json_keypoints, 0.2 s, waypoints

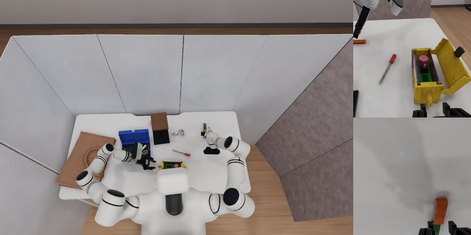R 519 -239 46, 57 -3 -82, 3 100 -1, 30. L 287 121 80, -4 -72 -69, -100 6 0, 35. Camera -106 12 1395, 49 -3 -87, -3 -100 2
{"right": {"points": [451.1, -235.3, 144.7, 518.6, -263.8, 46.6, 520.3, -214.3, 45.8]}, "left": {"points": [292.4, 208.3, 162.8, 259.9, 123.0, 80.2, 314.9, 119.9, 80.2]}}

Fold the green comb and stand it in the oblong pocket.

{"right": {"points": [461.7, -231.3, 130.0, 529.2, -258.1, 31.4, 530.7, -209.9, 31.2]}, "left": {"points": [292.0, 208.3, 162.6, 259.7, 122.7, 80.1, 315.2, 119.7, 80.2]}}
